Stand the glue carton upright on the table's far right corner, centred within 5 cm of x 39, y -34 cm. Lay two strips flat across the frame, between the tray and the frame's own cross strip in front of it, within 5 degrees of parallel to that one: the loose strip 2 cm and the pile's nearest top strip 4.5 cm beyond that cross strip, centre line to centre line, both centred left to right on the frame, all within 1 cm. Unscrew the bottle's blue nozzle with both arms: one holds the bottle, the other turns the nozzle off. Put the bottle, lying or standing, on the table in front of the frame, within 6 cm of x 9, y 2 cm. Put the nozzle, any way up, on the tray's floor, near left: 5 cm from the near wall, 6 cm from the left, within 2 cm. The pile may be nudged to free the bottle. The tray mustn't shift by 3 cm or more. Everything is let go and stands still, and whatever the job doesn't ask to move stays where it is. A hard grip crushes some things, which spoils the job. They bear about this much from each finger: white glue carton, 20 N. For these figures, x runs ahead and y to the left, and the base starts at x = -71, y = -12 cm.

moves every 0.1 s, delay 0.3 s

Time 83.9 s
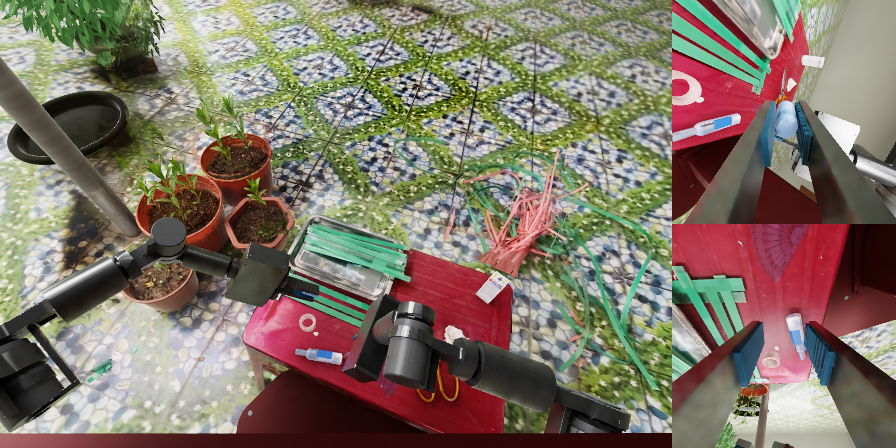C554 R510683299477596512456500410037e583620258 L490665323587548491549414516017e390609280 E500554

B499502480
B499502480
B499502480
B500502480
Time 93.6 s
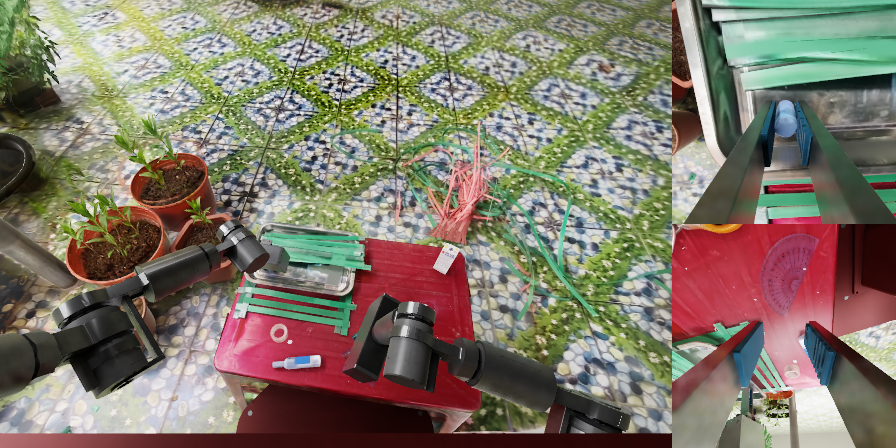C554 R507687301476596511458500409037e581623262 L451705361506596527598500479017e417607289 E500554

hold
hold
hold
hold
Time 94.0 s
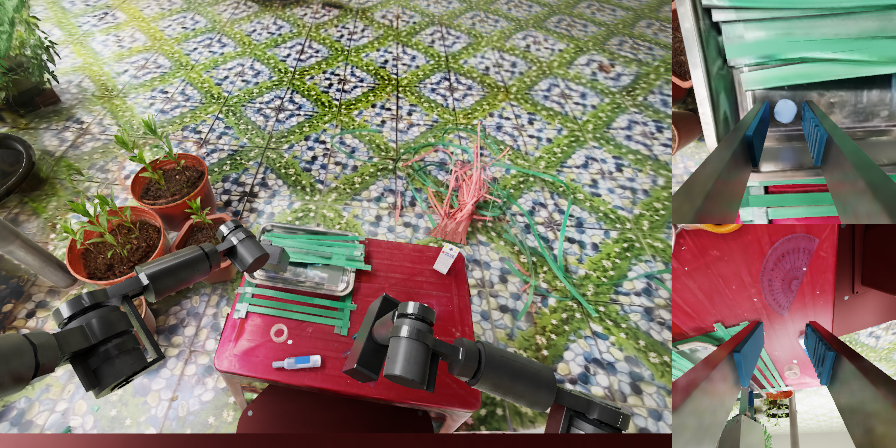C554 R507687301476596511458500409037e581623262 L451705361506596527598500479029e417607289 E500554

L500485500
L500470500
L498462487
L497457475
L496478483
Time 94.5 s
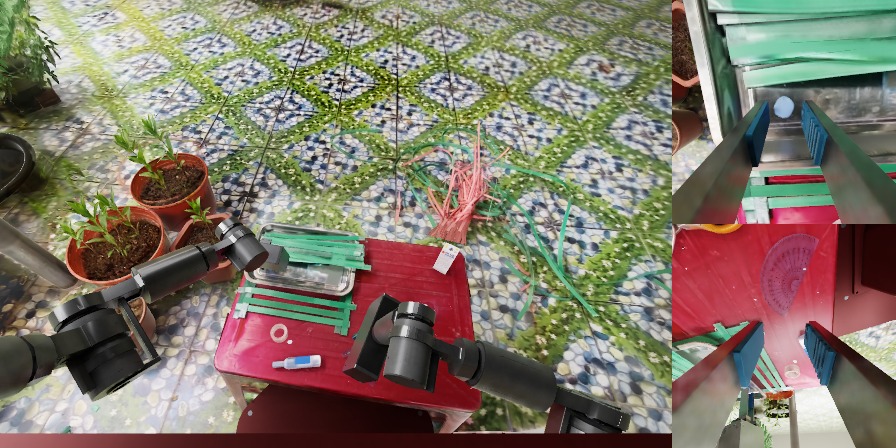C554 R507687301476596511458500409037e581623262 L452696361506596527598500479029e412609287 E500554

L497497496
hold
hold
hold
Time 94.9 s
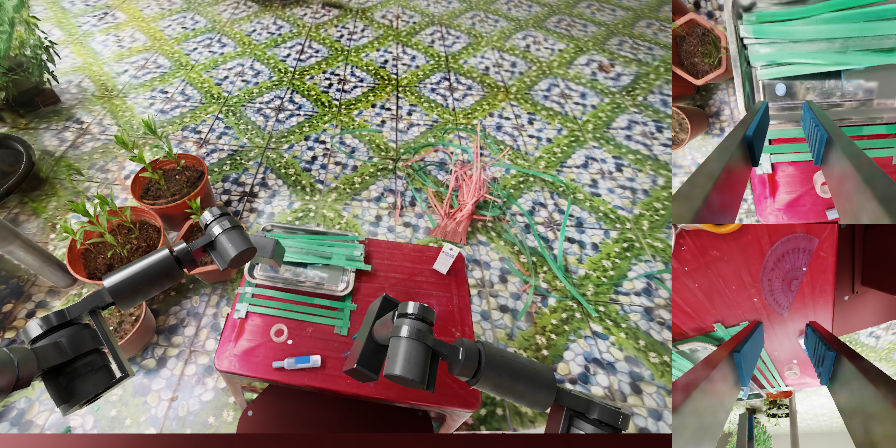C554 R507687301476596511458500409037e581623262 L451687356506596527598500478029e406612285 E500554

hold
hold
hold
hold
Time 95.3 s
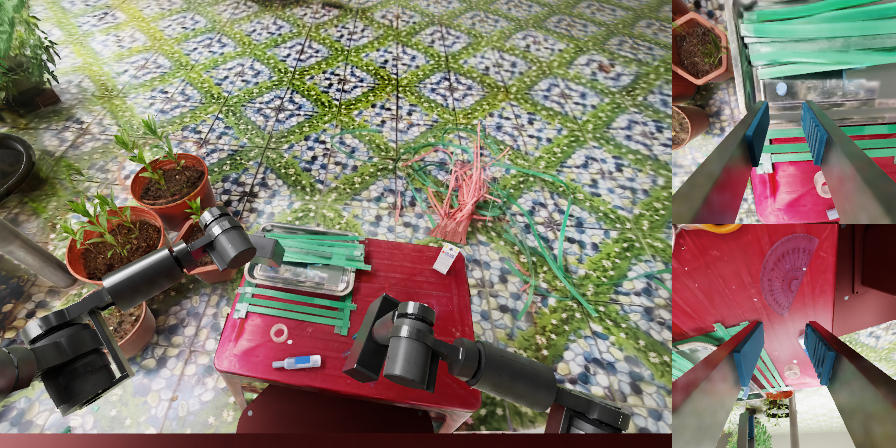C554 R507687301476596511458500409037e581623262 L451687356506596527598500478029e406612285 E500554

hold
hold
hold
hold
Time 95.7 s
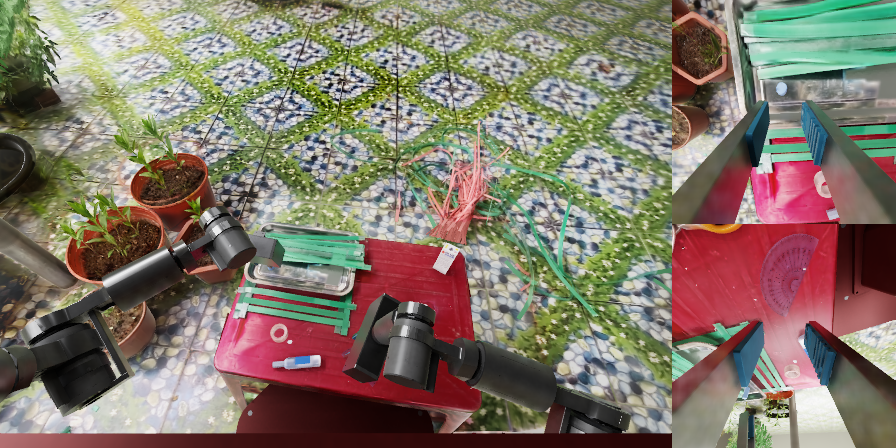C554 R507687301476596511458500409037e581623262 L451687356506596527598500478029e406612285 E500554

hold
hold
hold
hold
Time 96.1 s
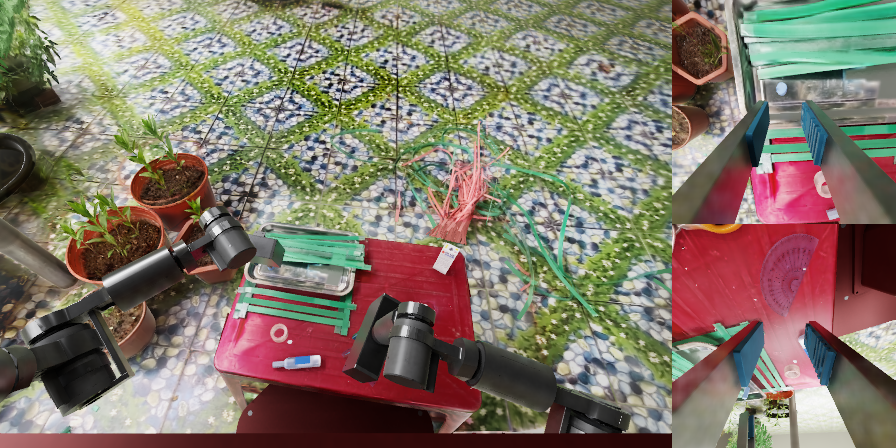C554 R507687301476596511458500409037e581623262 L451687356506596527598500478029e406612285 E500554

done
